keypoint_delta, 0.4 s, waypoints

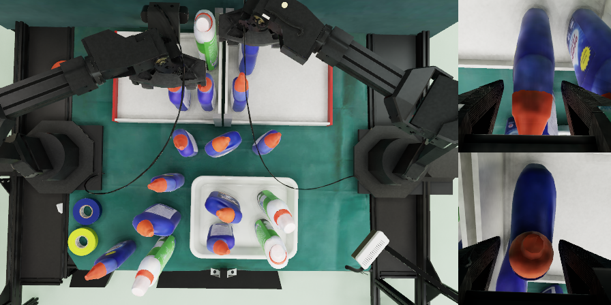R 61 657 273, -3 99 15, 100 3 -2, 51. L -115 675 178, -2 100 -1, 100 2 -1, 50. Camera 854, 2 100 3, 100 -2 0

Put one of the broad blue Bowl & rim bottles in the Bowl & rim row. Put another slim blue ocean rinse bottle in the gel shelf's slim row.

R508424477489498498498502501 L501445499501500498492498499
